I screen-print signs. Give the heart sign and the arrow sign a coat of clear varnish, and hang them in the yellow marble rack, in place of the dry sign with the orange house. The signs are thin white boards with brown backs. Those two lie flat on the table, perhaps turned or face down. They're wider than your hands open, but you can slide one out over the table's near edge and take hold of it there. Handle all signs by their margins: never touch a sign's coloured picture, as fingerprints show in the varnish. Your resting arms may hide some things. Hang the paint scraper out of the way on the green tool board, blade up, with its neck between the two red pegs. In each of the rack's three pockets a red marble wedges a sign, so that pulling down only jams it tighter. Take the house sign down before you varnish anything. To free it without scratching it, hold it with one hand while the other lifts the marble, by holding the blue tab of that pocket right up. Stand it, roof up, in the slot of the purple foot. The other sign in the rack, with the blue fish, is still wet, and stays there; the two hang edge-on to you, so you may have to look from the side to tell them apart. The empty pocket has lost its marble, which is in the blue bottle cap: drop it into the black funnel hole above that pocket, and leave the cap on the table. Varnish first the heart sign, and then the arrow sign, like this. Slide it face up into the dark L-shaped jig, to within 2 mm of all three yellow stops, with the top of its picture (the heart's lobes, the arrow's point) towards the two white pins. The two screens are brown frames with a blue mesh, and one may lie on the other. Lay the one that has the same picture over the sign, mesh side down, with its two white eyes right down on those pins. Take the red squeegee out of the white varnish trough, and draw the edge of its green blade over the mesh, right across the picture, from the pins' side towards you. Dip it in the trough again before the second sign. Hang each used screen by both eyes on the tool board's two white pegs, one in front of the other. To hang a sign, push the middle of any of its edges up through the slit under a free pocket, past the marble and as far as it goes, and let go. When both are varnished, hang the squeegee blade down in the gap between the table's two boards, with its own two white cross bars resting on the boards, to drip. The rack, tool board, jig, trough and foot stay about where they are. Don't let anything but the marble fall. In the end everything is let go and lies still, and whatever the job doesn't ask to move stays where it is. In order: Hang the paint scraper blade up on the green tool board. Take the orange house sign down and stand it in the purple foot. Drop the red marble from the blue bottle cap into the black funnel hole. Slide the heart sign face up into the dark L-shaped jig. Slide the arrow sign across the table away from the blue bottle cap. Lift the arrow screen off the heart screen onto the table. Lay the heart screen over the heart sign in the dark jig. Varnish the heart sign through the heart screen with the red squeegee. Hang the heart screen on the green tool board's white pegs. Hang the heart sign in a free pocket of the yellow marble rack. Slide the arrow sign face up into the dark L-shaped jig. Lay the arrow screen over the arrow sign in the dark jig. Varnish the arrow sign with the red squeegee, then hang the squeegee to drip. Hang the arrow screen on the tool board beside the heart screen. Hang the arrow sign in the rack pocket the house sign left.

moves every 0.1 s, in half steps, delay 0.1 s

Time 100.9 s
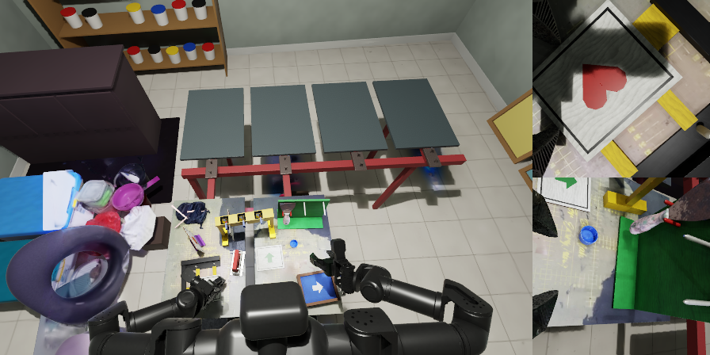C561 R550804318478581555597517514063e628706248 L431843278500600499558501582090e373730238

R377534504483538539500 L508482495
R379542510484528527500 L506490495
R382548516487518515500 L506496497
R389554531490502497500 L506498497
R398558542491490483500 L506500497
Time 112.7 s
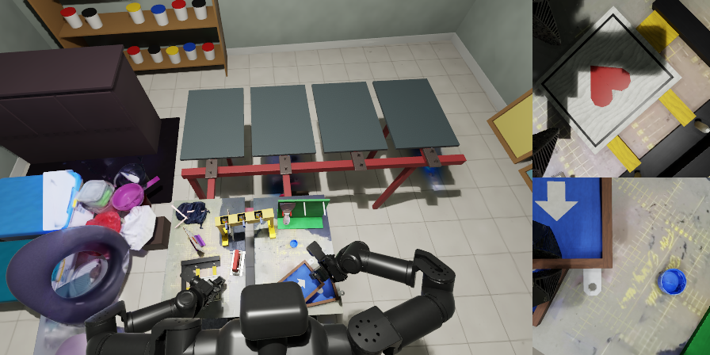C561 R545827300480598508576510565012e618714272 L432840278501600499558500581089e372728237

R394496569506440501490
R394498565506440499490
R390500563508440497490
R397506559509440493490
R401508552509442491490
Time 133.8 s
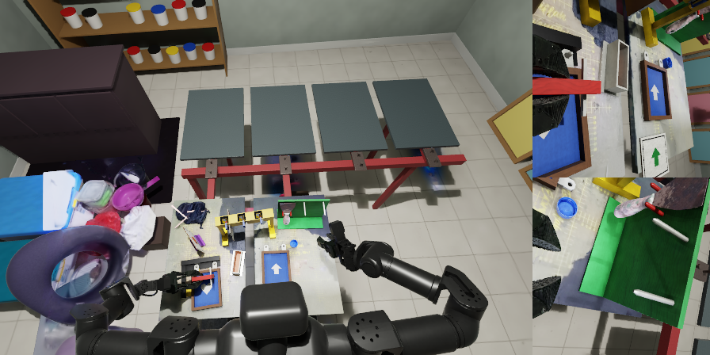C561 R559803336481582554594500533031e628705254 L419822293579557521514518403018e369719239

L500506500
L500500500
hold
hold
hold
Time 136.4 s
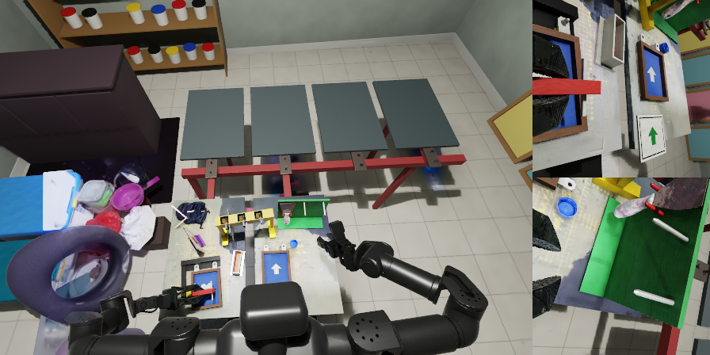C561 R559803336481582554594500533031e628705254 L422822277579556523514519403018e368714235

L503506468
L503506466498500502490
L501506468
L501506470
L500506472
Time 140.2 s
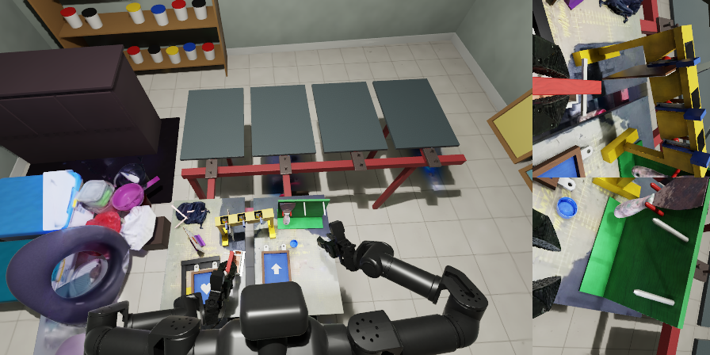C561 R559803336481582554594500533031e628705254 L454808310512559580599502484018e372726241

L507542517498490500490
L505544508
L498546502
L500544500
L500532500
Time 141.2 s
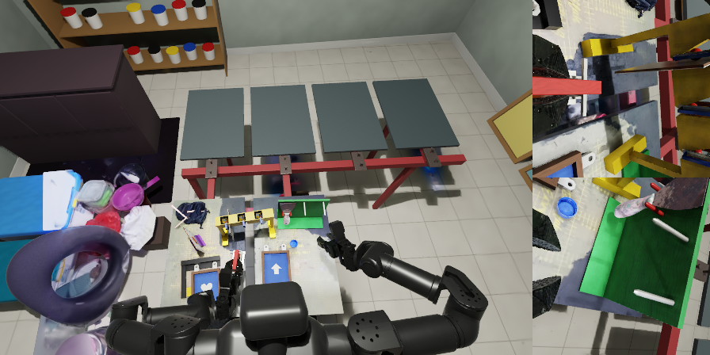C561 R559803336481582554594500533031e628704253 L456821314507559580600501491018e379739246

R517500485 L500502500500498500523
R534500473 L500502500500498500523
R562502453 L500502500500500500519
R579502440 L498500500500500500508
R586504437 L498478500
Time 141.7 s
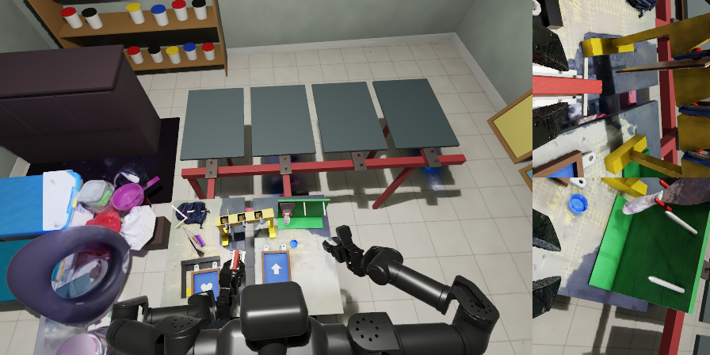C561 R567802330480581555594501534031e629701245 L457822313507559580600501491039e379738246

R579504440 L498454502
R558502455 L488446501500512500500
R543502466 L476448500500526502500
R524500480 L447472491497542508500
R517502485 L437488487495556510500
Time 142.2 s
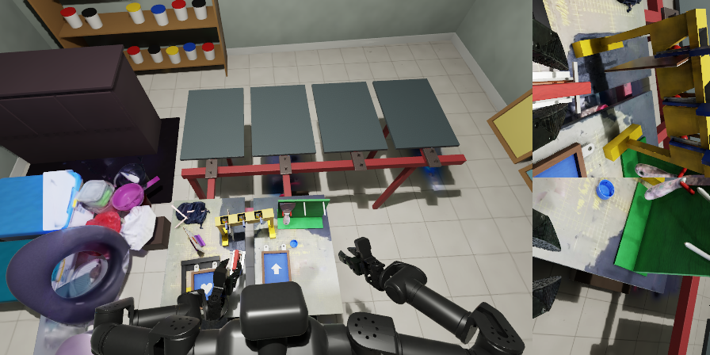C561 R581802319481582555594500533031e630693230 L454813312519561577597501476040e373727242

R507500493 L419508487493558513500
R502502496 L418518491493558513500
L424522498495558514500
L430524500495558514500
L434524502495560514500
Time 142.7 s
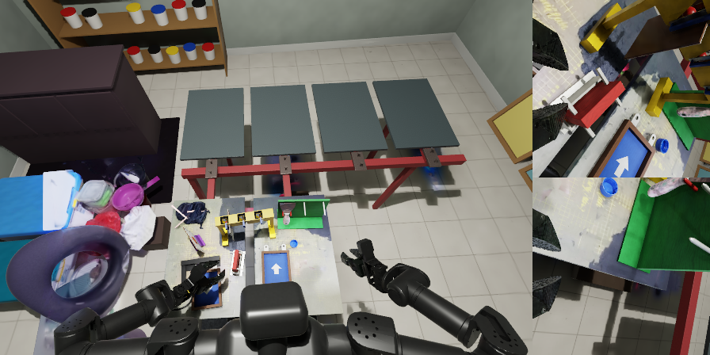C561 R583803318481582555594500533031e630691229 L440817305552569551568503427040e367707232

L431526506495560514500
L435526509495556512500
L437526509493552509500
L453532510496538506500
L471536516500524504500
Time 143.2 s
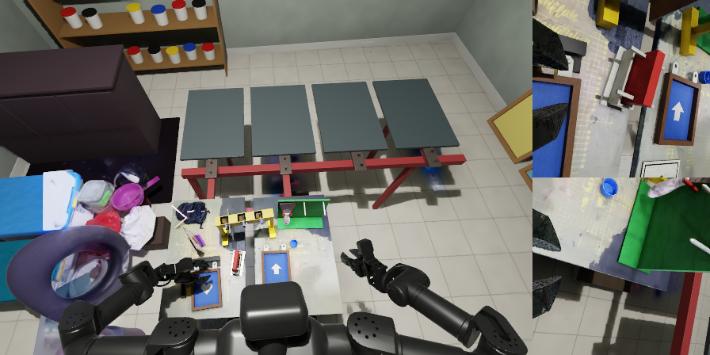C561 R583803318481582554594500533031e630692229 L425825302563577514522500402040e367710238

L489530507500510502500
L499520508
L502510502
L502504500
hold
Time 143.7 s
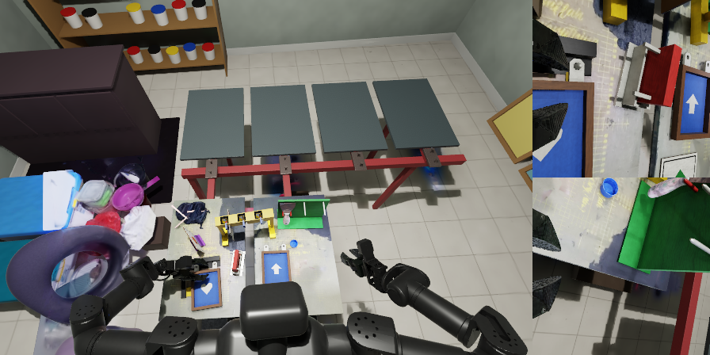C561 R583803318481582554594500533031e630692229 L423830303562578509514500401040e369716242

hold
hold
L504514504502500500490
L506528504502500500490
L508534501500500500492
L506532501
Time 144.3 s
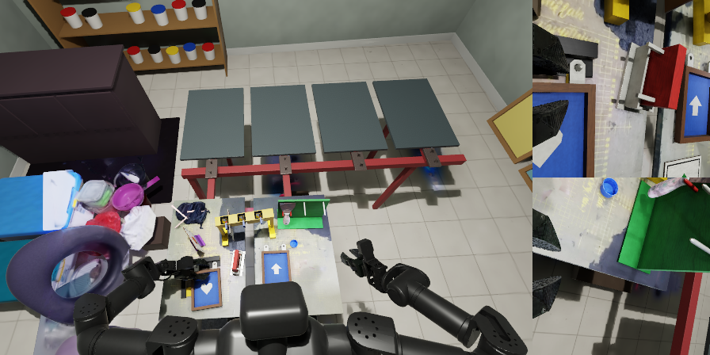C561 R583803318481582554594500533031e630692229 L423833304562578510515501401032e370718244

L504524500
L502516500
L500508500
hold
hold
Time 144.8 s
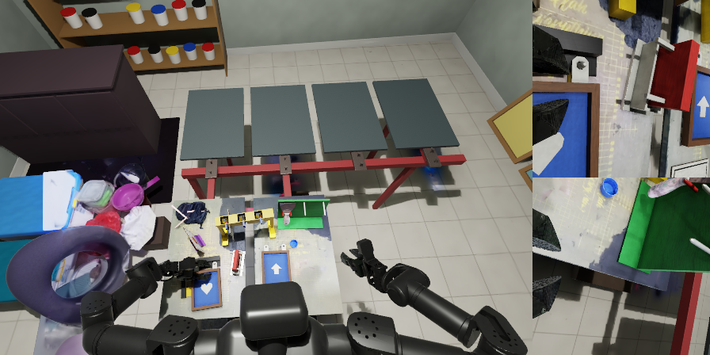C561 R583803318481582554594500533031e630692229 L424838304562578510515501401030e371721246

hold
L500500500500500500476
L500500500500500500476
L500500500500500500482
L500500502500500500495
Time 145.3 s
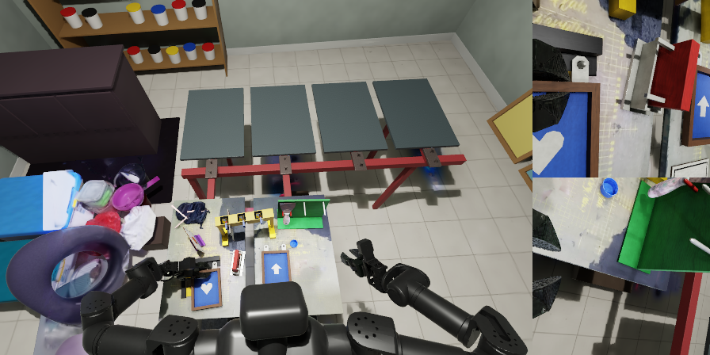C561 R583803318481582554594500533031e630692229 L424838304562578510515501401012e371721245

L500500502500500500495
L500500500500500500495
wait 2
L500484502
L500470500
L500456504
L502452504
L517438509506506497490
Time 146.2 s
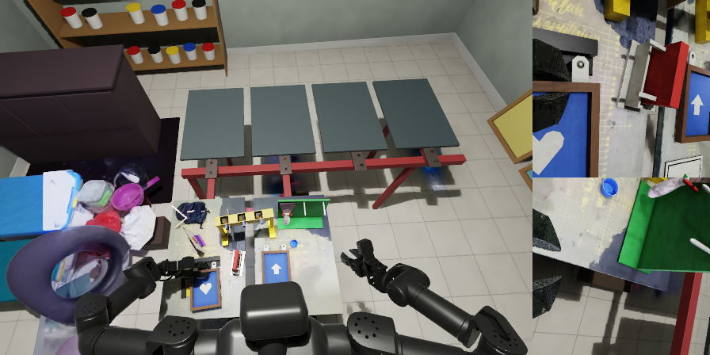C561 R583803318481582554594500533031e630692229 L424832303562578509515500401012e370717243

L535426517510510495490
L558414527519516490490
L574410532523520486490
L585414533525520486490
L589418534525518488490
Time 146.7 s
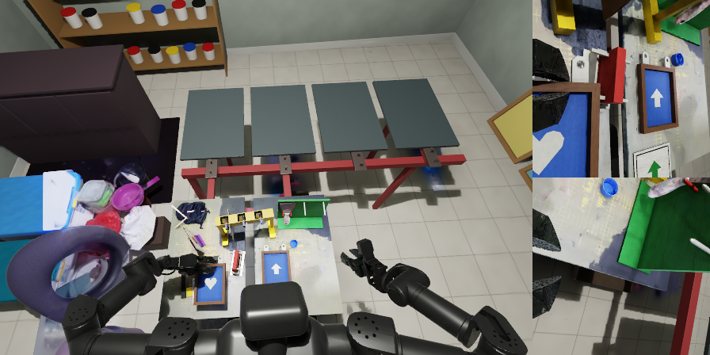C561 R583803318481582554594500533031e630692229 L436814307569572511503512401012e368712241

L598426530525516488490
L604432531525516490490
L610444525525516490490
L614448528527514490490
L614462526527510494490
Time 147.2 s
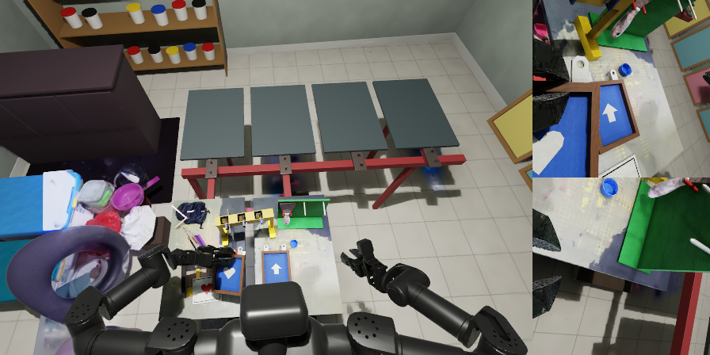C561 R583803318481582554594500533031e630692229 L461799314576563516492534406012e369714245

L618466526527510494490
L621472522527508494490
L620476524529506494490
L623480522533506495490
L623486522535504495490
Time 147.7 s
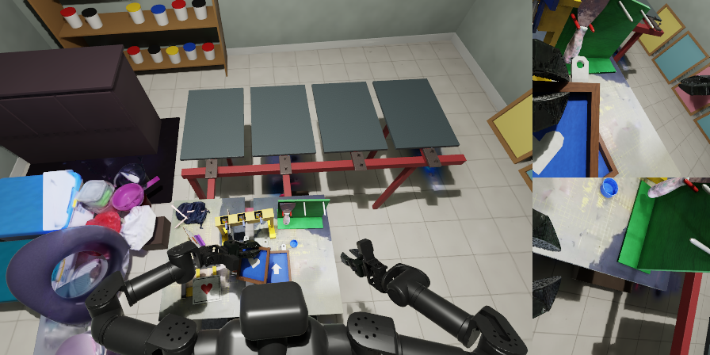C561 R583803318481582554594500533031e630692229 L490794322579555527488557419012e375724256

L621490520535502493490
L619492522537502493490
L616496526541498493490
L616496530547494494490
L616502526549490494490
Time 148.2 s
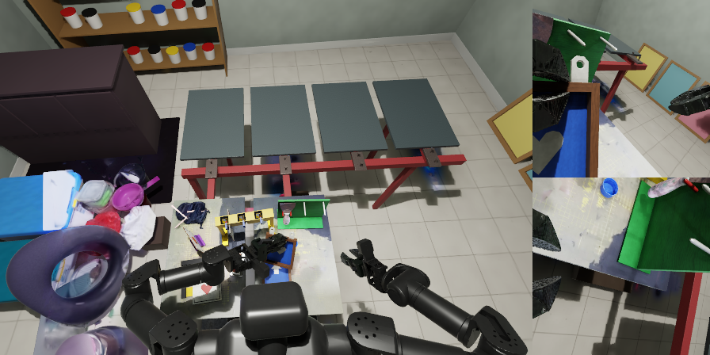C561 R583803318481582554594500533031e630692229 L519791331581537545492584446012e391739269

L616504526549484494490
L615514522549478496490
L617518520548472498490
L601526519540472503490
L587526519532474505490
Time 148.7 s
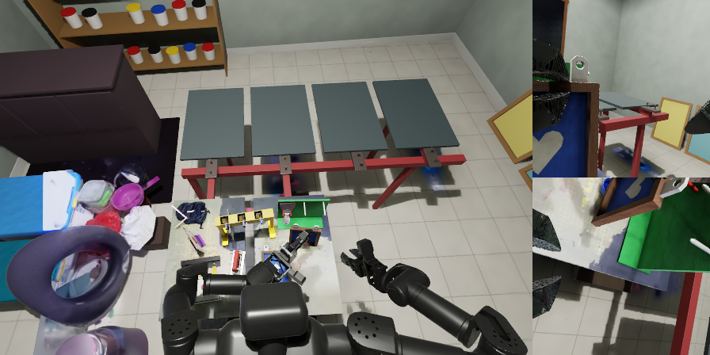C561 R583803318481582554594500533031e630692229 L547791340570507571501599489012e423758275

L545518536518482504490
L521510542506492502490
L496502542
L499492530
L501494514
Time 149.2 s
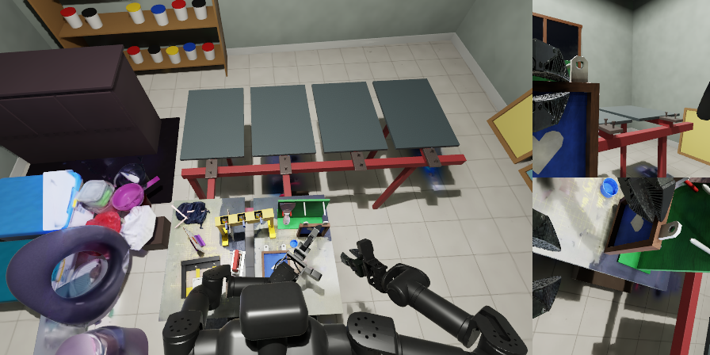C561 R583803318481582554594500533031e630692229 L556795347562500578499600500012e443762273

L499492510
L499494506
L499494506
L500494504
L500494504
L500494504
L500494504
L500494504
L500496504
L500498504
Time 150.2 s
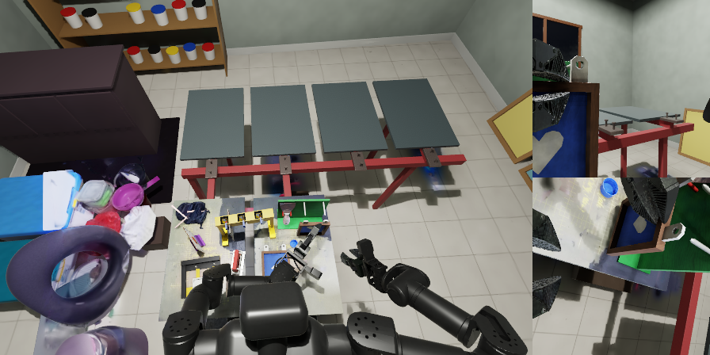C561 R583803318481582554594500533031e630692229 L556795348562500578500600500012e443762274

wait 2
L499498506
L499498512500502498490
L501498514
L497500516
L497500516
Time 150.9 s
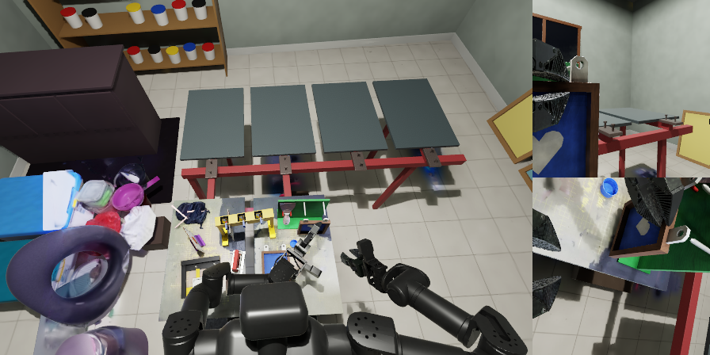C561 R583803318481582554594500533031e630692229 L556794350563499578501600500012e443761275

L499498512
L501498514
L501500514
L499500514
L499500514
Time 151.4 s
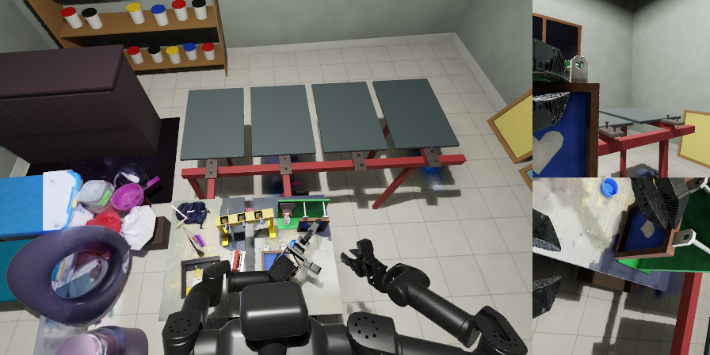C561 R583803318481582554594500533031e630692229 L556794353563499578501600500012e444760276

L501498514
L501498512
L499498514
L499500514
L499498514e500504496
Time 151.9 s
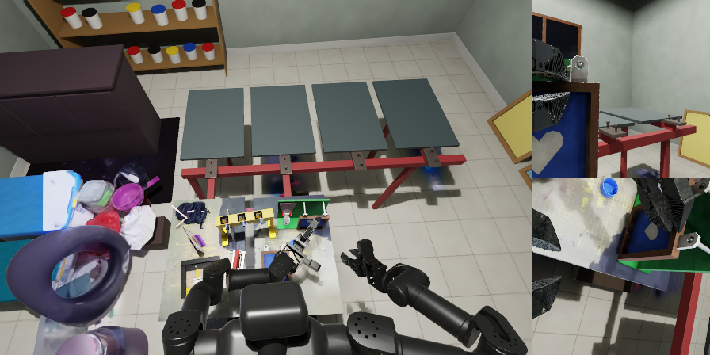C561 R583803318481582554594500533031e630692229 L556794356563499578501600500012e444760277

L501500512e502504496
L499502514
L499502512
L499500512
L501500512
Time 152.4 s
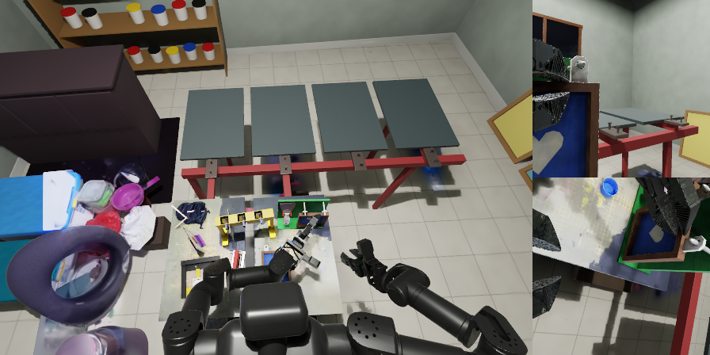C561 R583803318481582554594500533031e630692229 L556794360563499578501600500012e445760277

L501498508
L500498504
hold
hold
L499500508
L499500514
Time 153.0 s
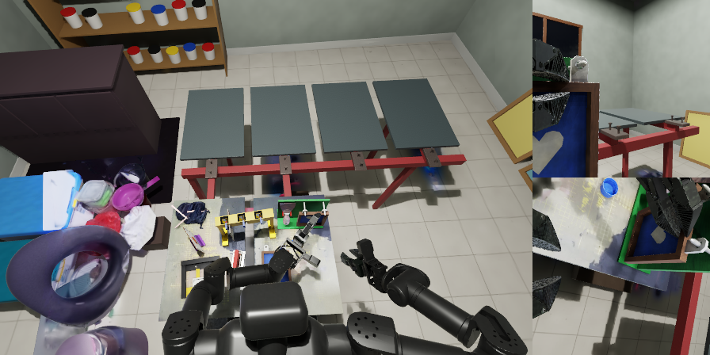C561 R583803318481582554594500533031e630692229 L556794361563499578501600500012e446759277

L499500512
L499500512
L501500512
L499498512
L499498512
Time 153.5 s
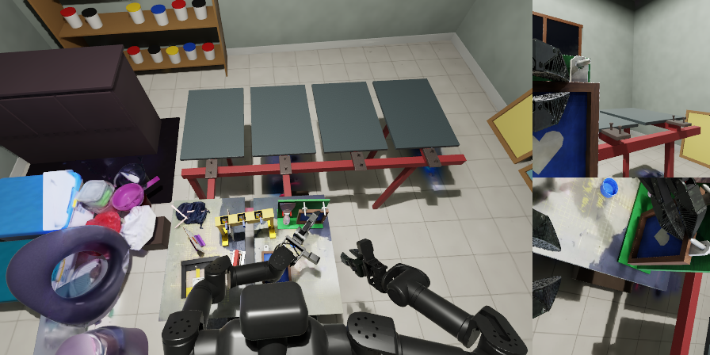C561 R583803318481582554594500533031e630692229 L556794364563499578501600500012e447758278

L501500514
L499500512
L499500510
L499500510
L499498508
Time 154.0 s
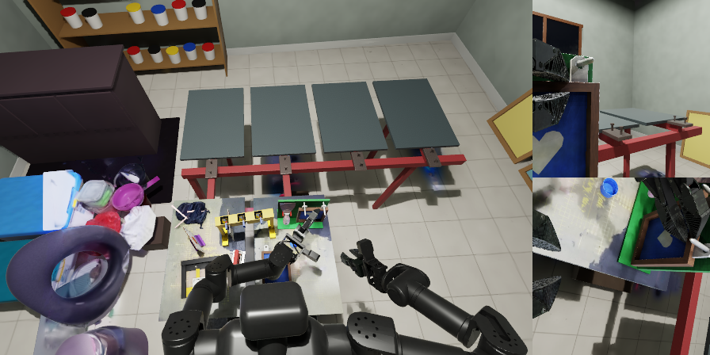C561 R583803318481582554594500533031e630692229 L556794366563499578501600500012e447758279

L500498504
hold
hold
L500500500500500500527
L500500500500500500527
L500500500500500500523
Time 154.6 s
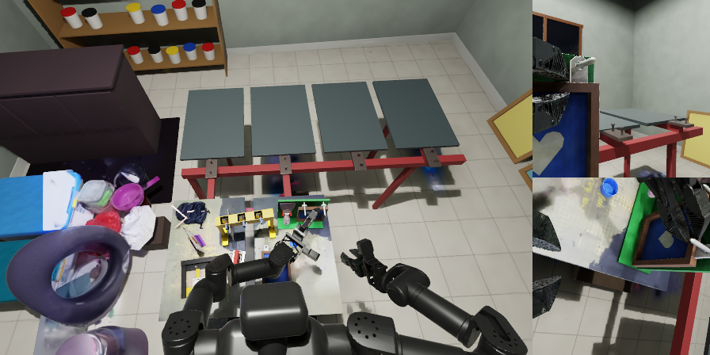C561 R583803318481582554594500533031e630692229 L556794367563499578501600501022e448757279

L500502500500500500509
hold
hold
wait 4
L499502486
L500504474
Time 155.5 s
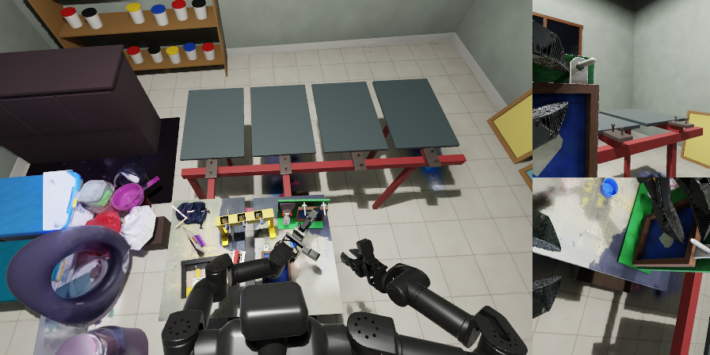C561 R583803318481582554594500533031e630692229 L556794367562499578501600501037e447758279

L499508462
L498510456
L493508441
L492506429
L472512429491500491500
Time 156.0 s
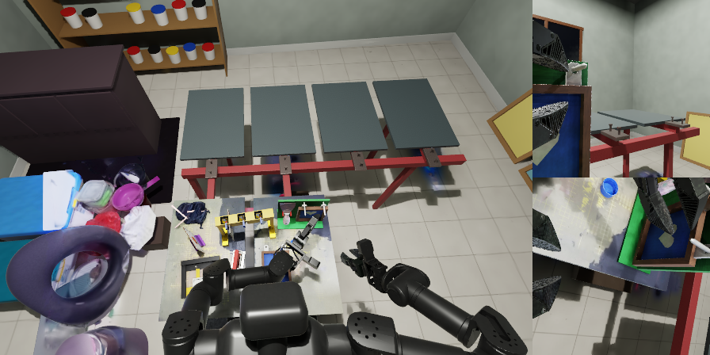C561 R583803318481582554594500533031e630692229 L555794357562498578501600501037e443760275

L453516438481498482500
L415522457470492469500
L394520467464488457500
L380524470459486458500
L382522466459486460500
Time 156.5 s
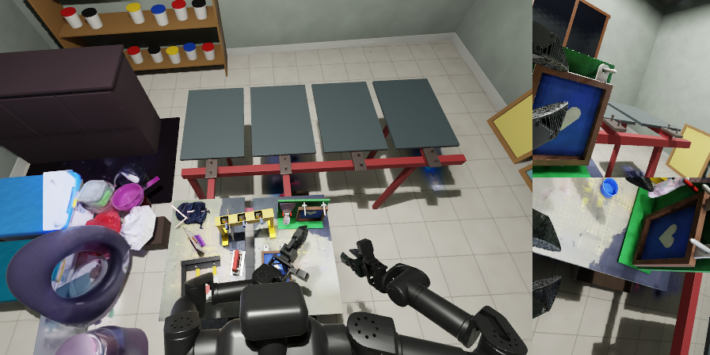C561 R583803318481582554594500533031e630692229 L537798345558501581526594480037e426765264

L387516464463488465500
L387518462463488469500
L385514462462486471500
L387512460462484473500
L387510460464482475500e418452453
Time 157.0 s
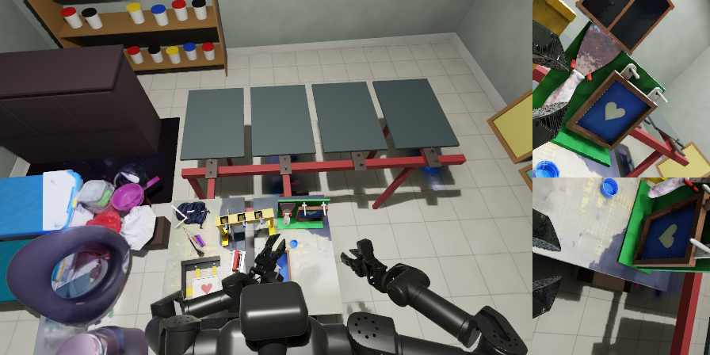C561 R583803318481582554594500533031e630692229 L509802336550515585556570455037e403761248

L387508460464480477500e419444457
L387508460462478479500
L387508460460476479500
L389508460458474480500
L387508462457472484500
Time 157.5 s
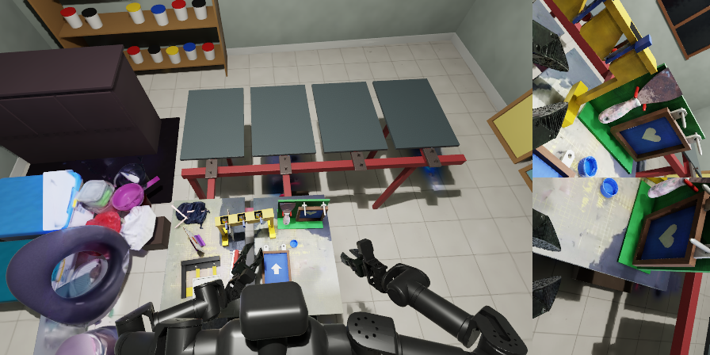C561 R583803318481582554594500533031e630692229 L480806326538537585578537449037e384747237

L389510462457468484500
L389516462455466486500
L393526461455466490500
L395530463455466492500
L399540461454464494500
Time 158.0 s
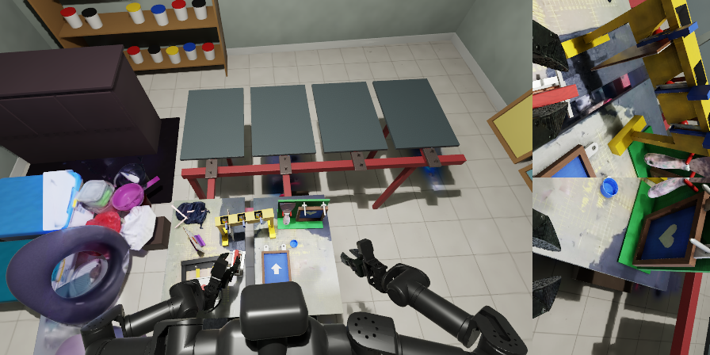C561 R583803318481582554594500533031e630692229 L449813315518570569595504470037e372726234

L399546463456464498500
L403554464460464501500
L403558466462464503500
L415562465466468503500
L420560471469470505500
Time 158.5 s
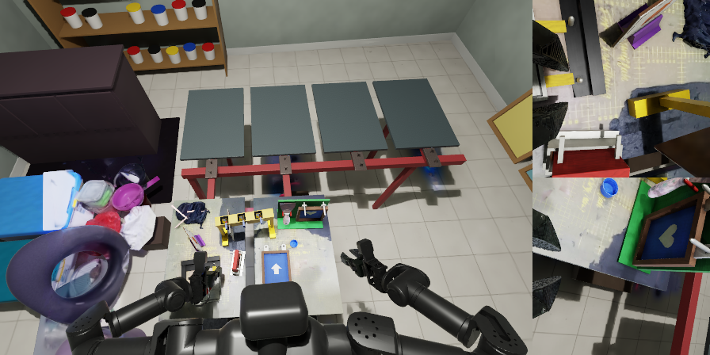C561 R583803318481582554594500533031e630692229 L428826305502590543600497500037e369718235

L448554480480480504500
L472546494490490501500
L492534495
L498524496
L502512498
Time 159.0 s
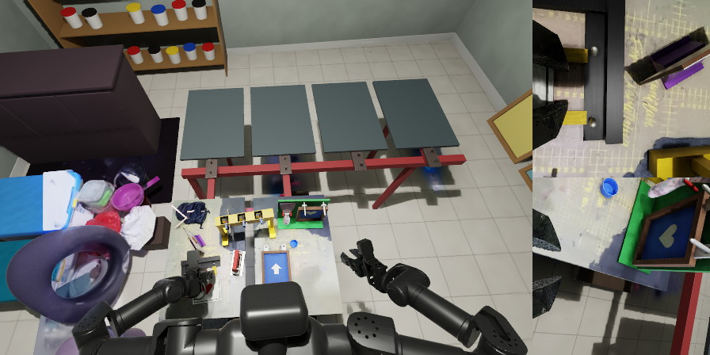C561 R583803318481582554594500533031e630692229 L418838301496595531599500514037e370723235

L500504498
hold
hold
L500504498500500502489
L500506496500500502489
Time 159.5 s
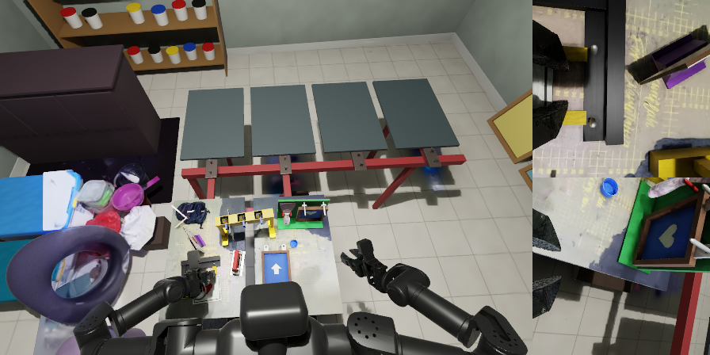C561 R583803318481582554594500533031e630692229 L418838301496595531599500514036e371724235

L502508496500502500491
L502508496
L502508494
L502508494
L500506496
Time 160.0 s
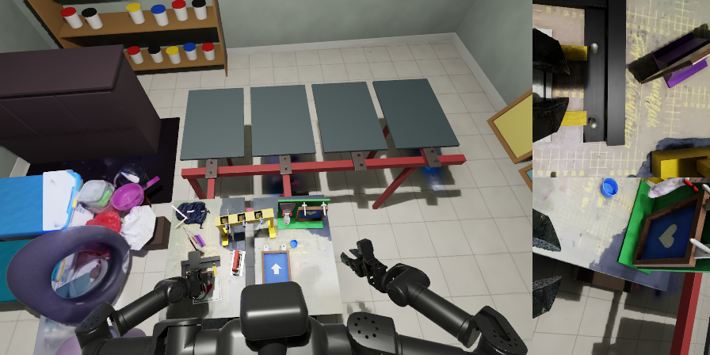C561 R583803318481582554594500533031e630692229 L418840301495595531599501513027e371725235

L500504496
L500504496
L502504496
L502504496
L500504496
L500504496
L500504496
L503502490
L503500484
L505500470
L505502460
L508502453
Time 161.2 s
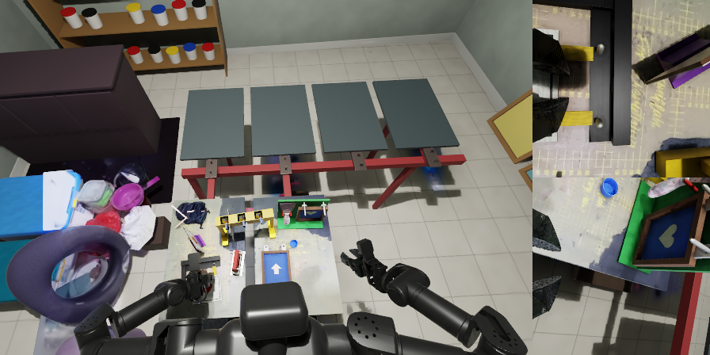C561 R583803318481582554594500533031e630692229 L419839299495595532599500514027e371724234

L511504445
L509504445
L509504443
L509502445
L511502443
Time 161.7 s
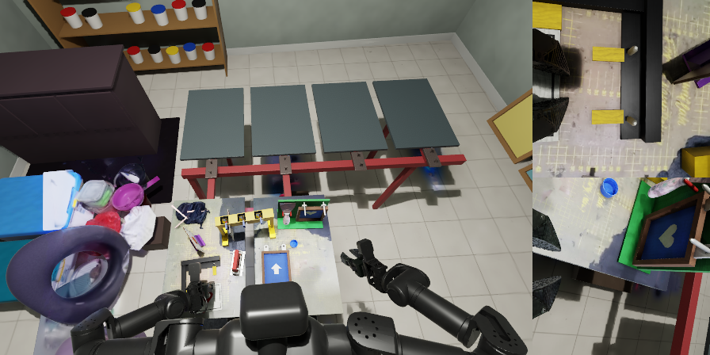C561 R583803318481582554594500533031e630692229 L420840288495595532599500513027e369720232

L511502443
L509504443
L508504449
L508502455
L505500466
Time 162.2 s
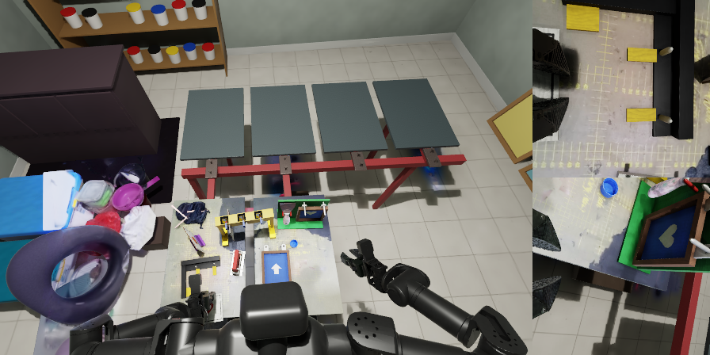C561 R583803318481582554594500533031e630692229 L422840277495595532599500513027e369718230

L504502472
L501498488
L500496498
L499486506
L499478512
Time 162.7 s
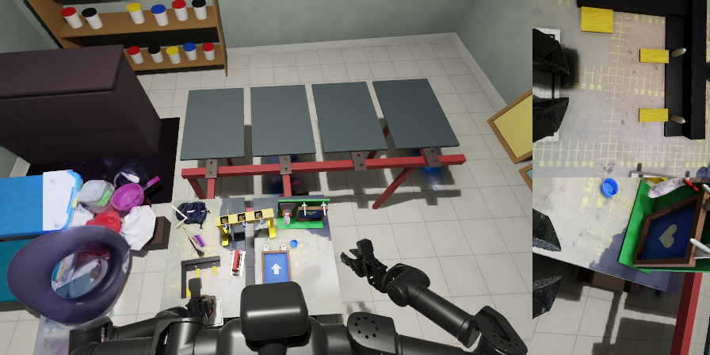C561 R583803318481582554594500533031e630692229 L423839274495595530599500513027e368717230

L499484510
L499494506
hold
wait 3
L509484487505498492500
L516472471509496483500
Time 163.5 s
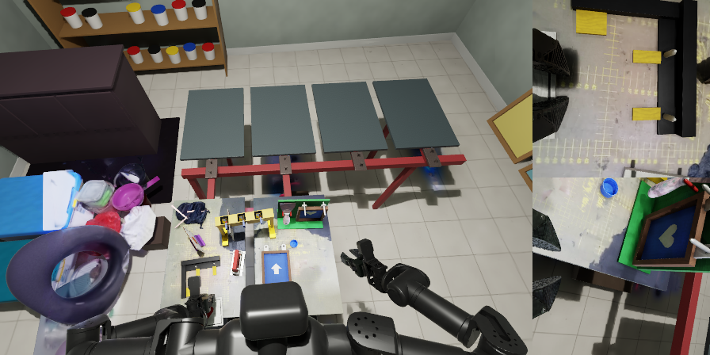C561 R583803318481582554594500533031e630692229 L423836276496595532599499514027e368714230

L526484426513492465500
L533496398518488451500
L519504369513490445500
L511500366511492443500
L496506383507492446500
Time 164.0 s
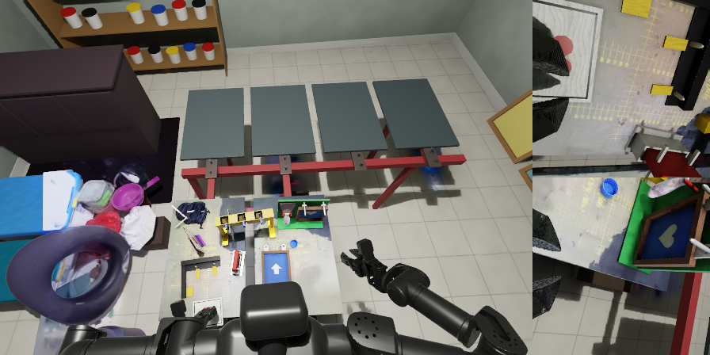C561 R583803318481582554594500533031e630692229 L431831260531581550588456517026e367708227

L493512421501496468500
L489510439503498468500
L497502460504498472500
L482522452503494466500
L482526456509488447500
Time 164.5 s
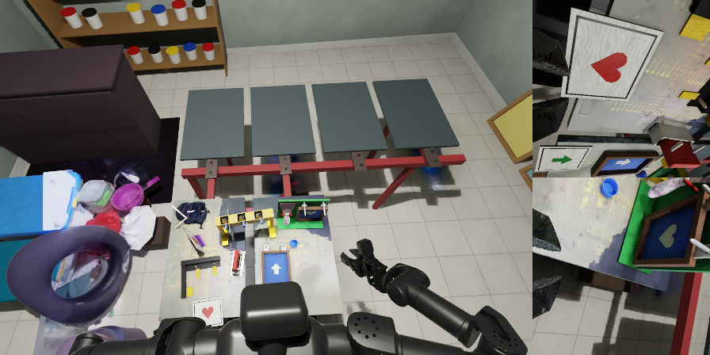C561 R583803318481582554594500533031e630692229 L430831244555564555567428518026e369716221

L468538469515476445500
L467542491516468449500
L472534500515460459500
L469524507515454467500
L483516511510464475500
